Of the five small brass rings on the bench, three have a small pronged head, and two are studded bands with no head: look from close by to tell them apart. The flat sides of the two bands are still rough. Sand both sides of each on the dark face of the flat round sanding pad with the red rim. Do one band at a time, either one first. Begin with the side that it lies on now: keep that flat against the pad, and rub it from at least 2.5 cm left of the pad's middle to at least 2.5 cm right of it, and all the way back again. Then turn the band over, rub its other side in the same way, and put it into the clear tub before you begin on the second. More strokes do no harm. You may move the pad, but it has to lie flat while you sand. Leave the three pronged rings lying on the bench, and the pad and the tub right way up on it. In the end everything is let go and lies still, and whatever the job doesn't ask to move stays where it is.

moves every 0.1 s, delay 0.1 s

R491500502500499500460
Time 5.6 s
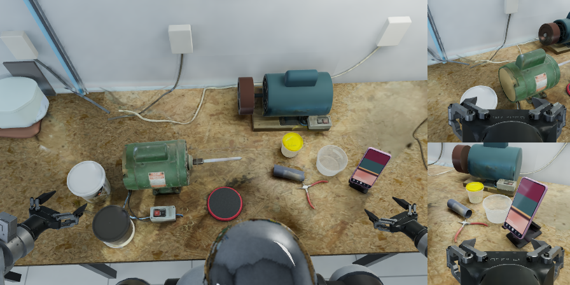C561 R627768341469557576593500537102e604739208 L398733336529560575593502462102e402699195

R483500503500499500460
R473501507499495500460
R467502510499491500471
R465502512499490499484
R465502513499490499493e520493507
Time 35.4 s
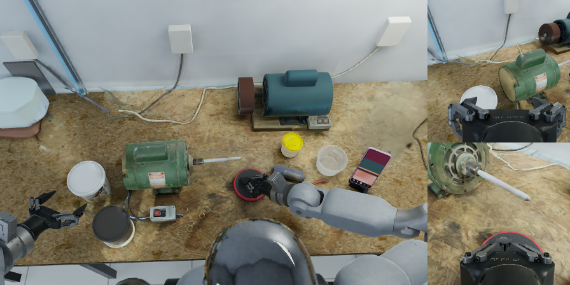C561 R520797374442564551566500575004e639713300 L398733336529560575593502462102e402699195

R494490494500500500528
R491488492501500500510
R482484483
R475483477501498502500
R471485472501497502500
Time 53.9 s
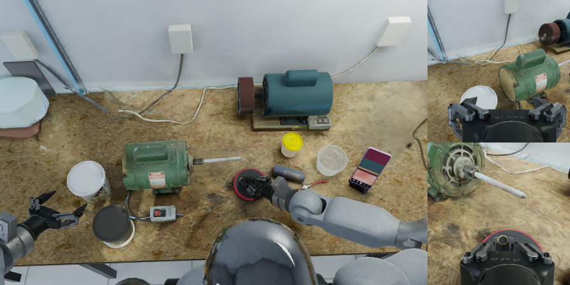C561 R522797373442561554568500574021e641718293 L398733336529560575593502462102e402699195

R497493509502498500500
R498494506
R497493504
R497493505
R497493505
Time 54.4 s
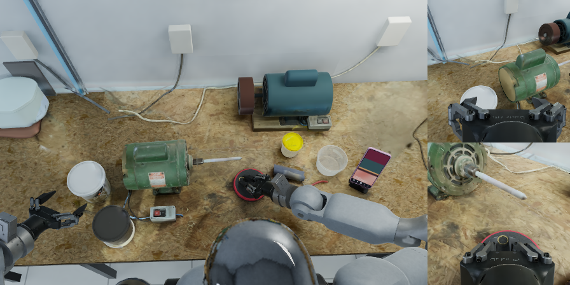C561 R522797374441561553567499575021e640717294 L398733336529560575593502462102e402699195

R498494503
R499496503
R499497502
R500498501
hold
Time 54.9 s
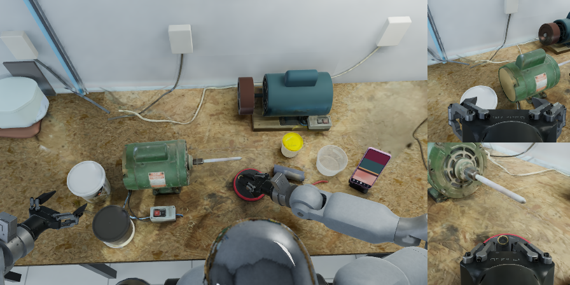C561 R521796375441560554566499575021e640717294 L398733336529560575593502462102e402699195

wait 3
R500503498500499501500
R499505496
R501508496
R502508496
R502506498
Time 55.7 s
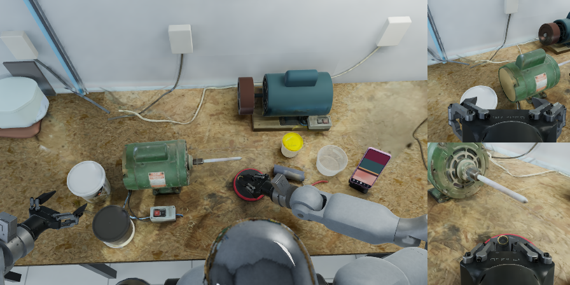C561 R521796375439559554566499575021e640717294 L398733336529560575593502462102e402699195

R501505498
R504504498499502501500
R507503499500504501500
R512503500500505500500
R513502501499505500500
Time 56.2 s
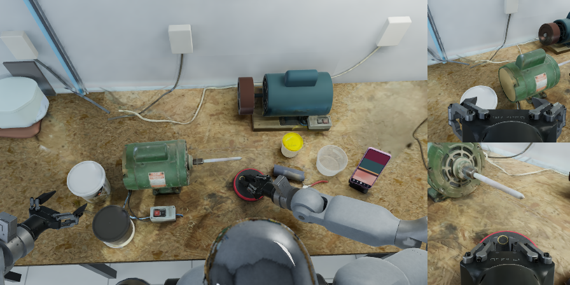C561 R523797375441558556568499573021e641717293 L398733336529560575593502462102e402699195

R515502501499506500500
R516502501500506500500
R515502500500505501500
R515502501500505501500
R515502501500506500500
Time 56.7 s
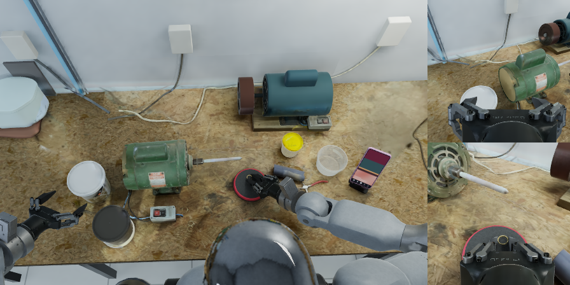C561 R531797377446557562576500565021e643716289 L398733336529560575593502462102e402699195

R515502501500506500500e503502489
R514502501500504500500e503501489
R515502501500504500500
R515502501500506500500
R514503501500508500500
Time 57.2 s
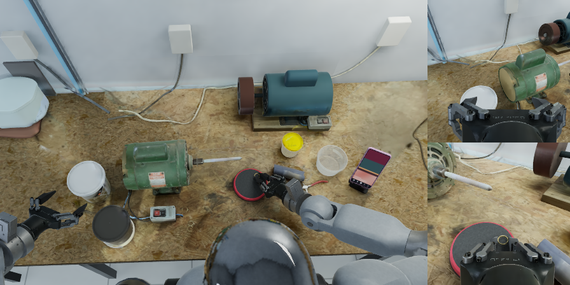C561 R537797378452556567581499559021e644716285 L398733336529560575593502462102e402699195

R509502499500509501500
R505502498499509501500
R497503495499510501500
R493502493500511500500
R487502489500509501500
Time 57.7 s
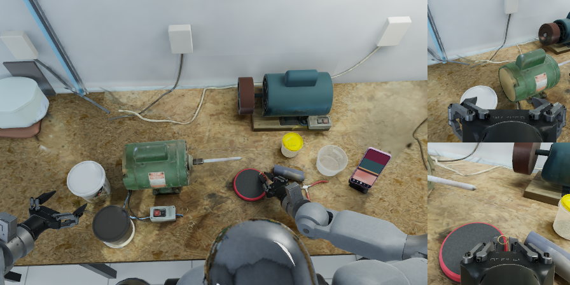C561 R541797379467555577591498541021e642720284 L398733336529560575593502462102e402699195

R484502486499507502500
R485503486499505501500
R485503486e491517496
R485503486500501501500e492514494
R487502487
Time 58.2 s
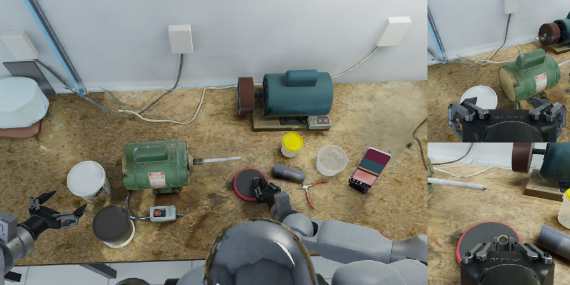C561 R535797374473554580594499533021e638728284 L398733336529560575593502462102e402699195

R486502486
R486503486
R486503486
R486503486500499500500
R486502486
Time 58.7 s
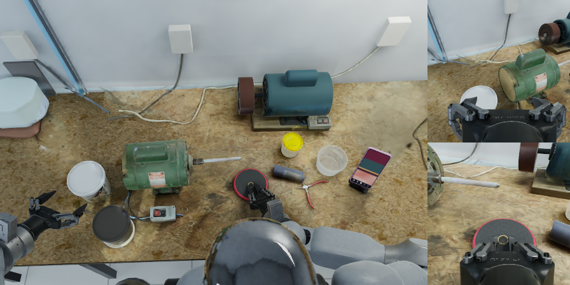C561 R529797368473553580594499533021e635733283 L398733336529560575593502462102e402699195

R487503486
R486503487
R488503488e493510494
R491502490500499501500e495508493
R493502492
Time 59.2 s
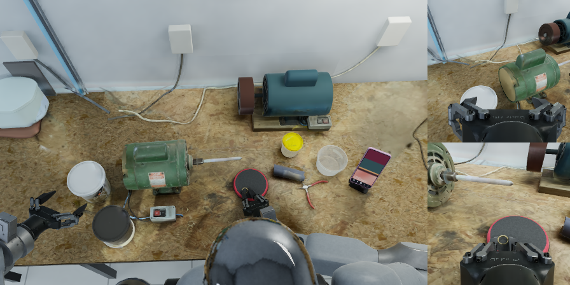C561 R525797364472553580594500533021e632736282 L398733336529560575593502462102e402699195

R494503493
R493502493
R494502493
R494502493
R495503494
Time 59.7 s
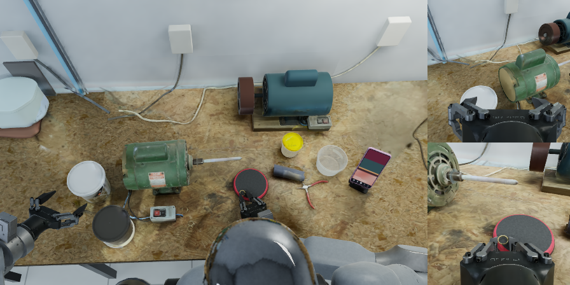C561 R522797362472552580594500533021e631738281 L398733336529560575593502462102e402699195

R495502494
R497502495
R498502496
R498502497
R498502498
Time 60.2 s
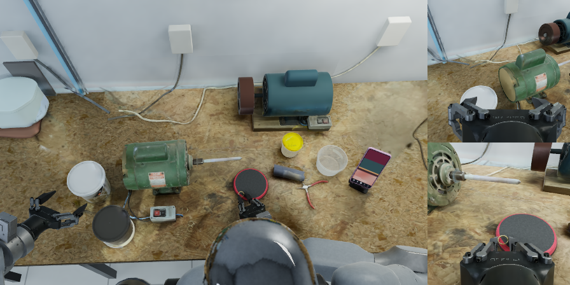C561 R521797361472553580594500533021e630739281 L398733336529560575593502462102e402699195

R498502498
R499502498
R500502498
R500502498
R500502499
R500502499
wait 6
R500494499
R500487499
R500486508501492500500
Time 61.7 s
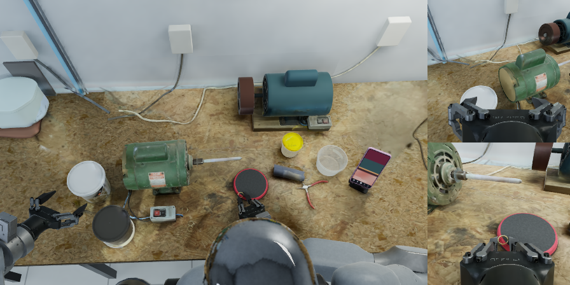C561 R521797359471554579594500534021e631738281 L398733336529560575593502462102e402699195

R501486520502485500500
R507488528503484499500
R507487529503483499500
R507488529502483499500
R507487530503484499500e510480506
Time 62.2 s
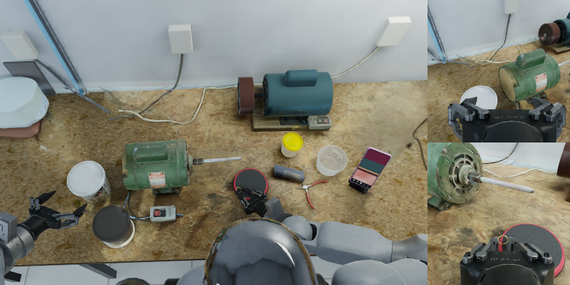C561 R519794364449554566580502560021e639726285 L398733336529560575593502462102e402699195

R507488530503484499500e506485506
R507490527502485499500
R507490524503491498500
R505492516517485486500
R501493508531475476500
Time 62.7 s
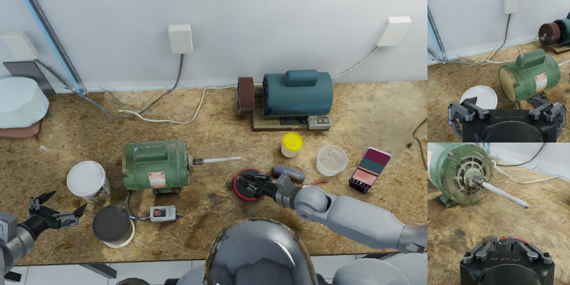C561 R520792373435555552560495580021e642719289 L398733336529560575593502462102e402699195

R501494505535472473500
R501494504535472473500
R500493504535472473500e501492507
R498493503535472472500e500494506
R498493502534472473500
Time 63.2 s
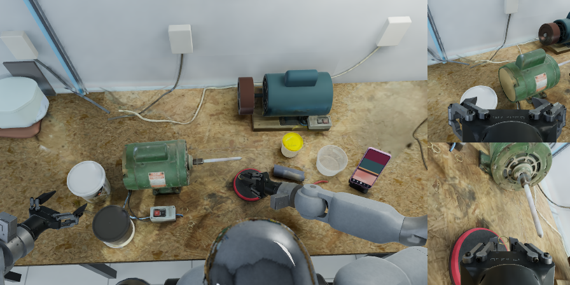C561 R521793374435555553489425565021e642713295 L398733336529560575593502462102e402699195

R497492503534471473500
R497492503534471473500
R496493502534471473500
R495493501534471473500e499494507
R495493501534471473500e499495505
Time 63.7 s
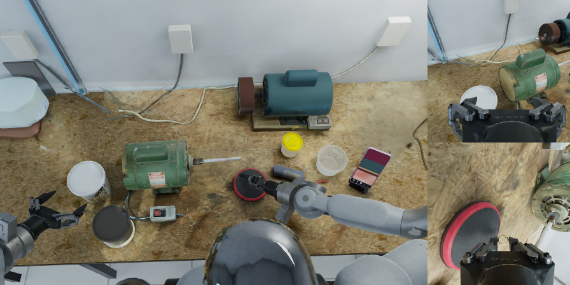C561 R521793374436555553435424499021e642708300 L398733336529560575593502462102e402699195

R496493501534471473500
R496494501534471473500
R496494501534471473500
R496495501533471473500
R497499502521484487500
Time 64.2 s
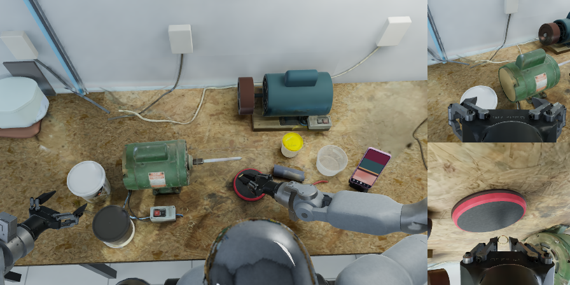C561 R521793374435555553431487429021e641705303 L398733336529560575593502462102e402699195

R498502503509496501500e499509496
R499506500505499504500e499513494
R499503501504500504500
R498501503504500504500
R497501503504499504500
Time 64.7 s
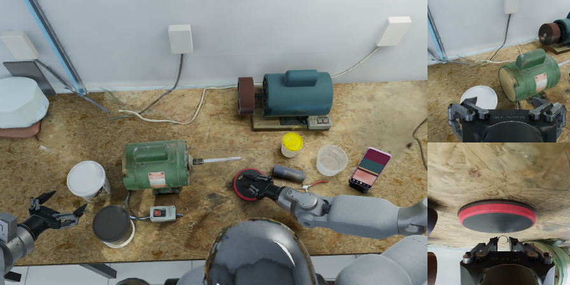C561 R521795374432547556437500423021e640707303 L398733336529560575593502462102e402699195

R498502502504499504500
R498502501504499504500
R497500500502499502500
R497497501
R497497501
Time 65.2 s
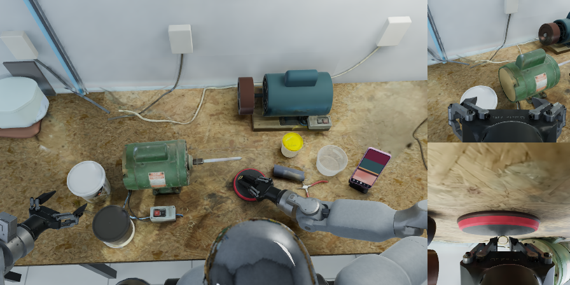C561 R521797374429541558436500423021e639710303 L398733336529560575593502462102e402699195

R497497501
R497497501
R497497500
R498497500
R498498500
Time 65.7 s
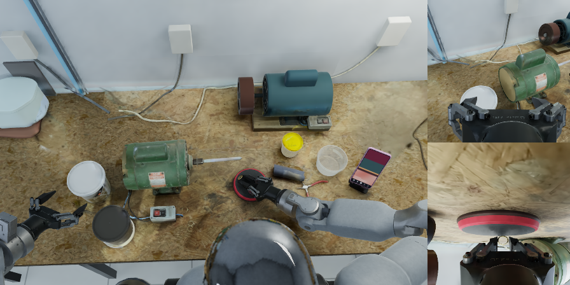C561 R521797375429541558437500422021e639710303 L398733336529560575593502462102e402699195

R498498500
R499498501
hold
hold
hold
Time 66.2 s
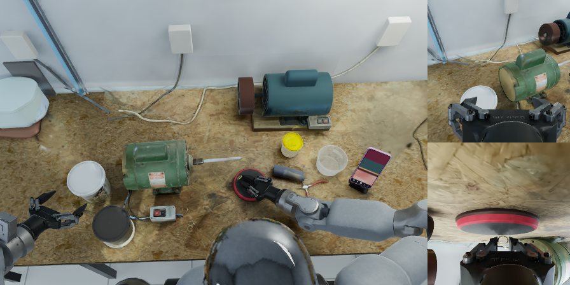C561 R520797374429541557437500422021e639710303 L398733336529560575593502462102e402699195

hold
R500499500500500500514
R500499500500500500510
R501500499495500494506
R503502499490500488500
R501497500489500486500
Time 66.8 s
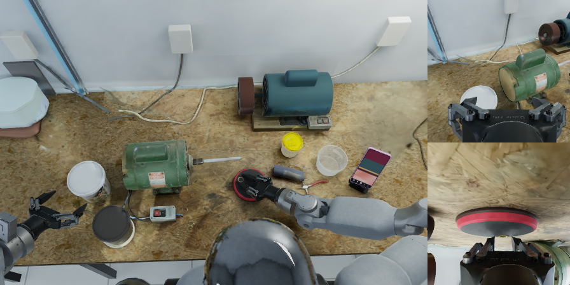C561 R521797374433551554437500422031e639708304 L398733336529560575593502462102e402699195

R501497500489500486500
R500499499494500492500
R499501500
R501507498
R501507498
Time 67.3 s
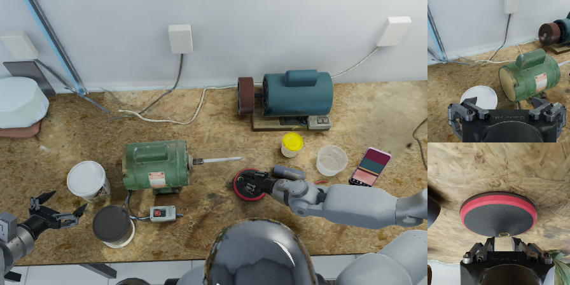C561 R521797374440564548437500422031e639704307 L398733336529560575593502462102e402699195

R501504499
R501503498
R501503498
R501503498
R501503498
R501503499
R501503499
R501503499
R501503499
R501503499
R501503499
R501503499
R501503499
R501501499499500500495
R501499499499500500495
R501499499499500500495
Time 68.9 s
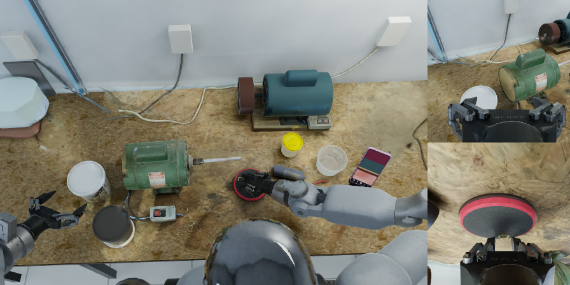C561 R521798374440564548437500422027e638704307 L398733336529560575593502462102e402699195

R501499499500500499495
R501499500500500500495
R501499500500500500495
R501499501500500500495
R501499501500500500495
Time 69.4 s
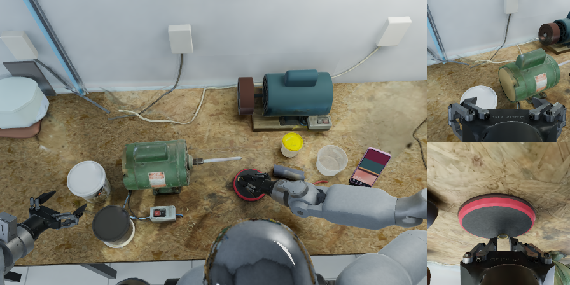C561 R521798373440564548437500422021e639704307 L398733336529560575593502462102e402699195

R501499501500500500495
R501499501500500500495
R500500501500500500508
R500500500
hold
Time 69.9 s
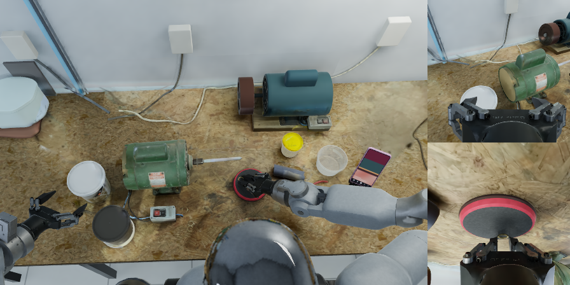C561 R522798374440564548437500422021e639704307 L398733336529560575593502462102e402699195

R503500501501503502500
R506501502503505503500
R511502501503506503500
R513501500502506502500
R515501500501507502500
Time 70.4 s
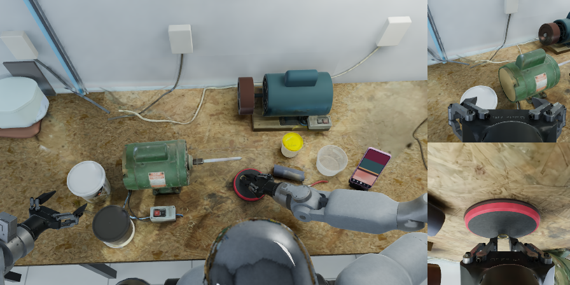C561 R525798375442560554432500427021e640705305 L398733336529560575593502462102e402699195

R514501501501507502500
R514501501501506501500
R514501502501506500500
R515501502501507500500
R515501502500507501500
